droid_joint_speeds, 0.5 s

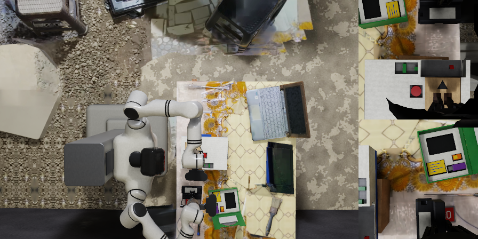R joints 54 58 -113 -115 -82 -99 250, 247 -219 97, 0 0 -100, -3 -100 0, 22. L joints -103 -81 138 87 75 89 -177, 251 9 112, 0 1 -100, -100 2 0, 13. Camera 201 215 1998, -1 -3 -100, 100 0 -1

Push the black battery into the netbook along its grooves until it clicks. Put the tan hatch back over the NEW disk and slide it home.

[0.50, 0.28, -0.12, 0.11, 0.07, -0.07, 0.43, 0.88, 0.46, 0.32, -0.17, 0.22, 0.02, -0.26, 0.27, 0.81]
